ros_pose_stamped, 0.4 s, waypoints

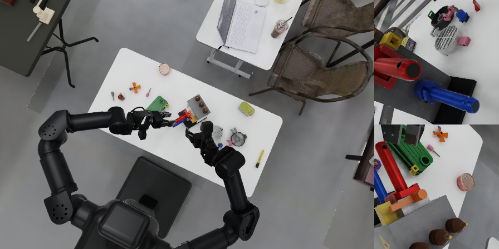R 512 -69 306, 38 55 -74, 58 -77 -26, 69. L 512 65 244, 46 -65 -61, 44 76 -47, 51. Camera 423 -72 1383, 9 4 -100, 45 -89 0
right_pose: {position: {x: 0.5118, y: -0.0695, z: 0.3059}, orientation: {x: -0.898, y: -0.255, z: -0.278, w: 0.226}}
right_gripper: {position: 0.0694}
left_pose: {position: {x: 0.5119, y: 0.0655, z: 0.2436}, orientation: {x: 0.139, y: 0.885, z: -0.316, w: 0.311}}
left_gripper: {position: 0.0509}

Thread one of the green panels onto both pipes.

right_pose: {position: {x: 0.5120, y: -0.0696, z: 0.3061}, orientation: {x: -0.898, y: -0.255, z: -0.278, w: 0.226}}
right_gripper: {position: 0.0696}
left_pose: {position: {x: 0.5170, y: 0.0829, z: 0.2285}, orientation: {x: 0.014, y: 0.851, z: -0.452, w: 0.267}}
left_gripper: {position: 0.0633}
